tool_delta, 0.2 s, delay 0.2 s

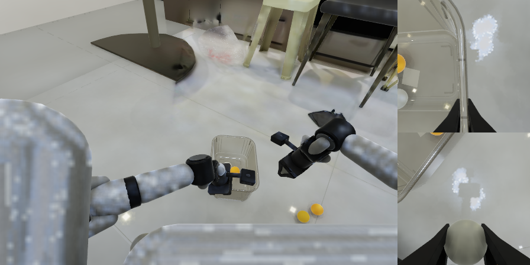R 296 581 374, -18 97 17, 82 5 58, 33. L 96 626 329, 35 94 4, -15 10 -98, 7. Base. Camera 744, 0 72 69, 100 0 0

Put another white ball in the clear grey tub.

R544474511502502486495 L500500500500500500495
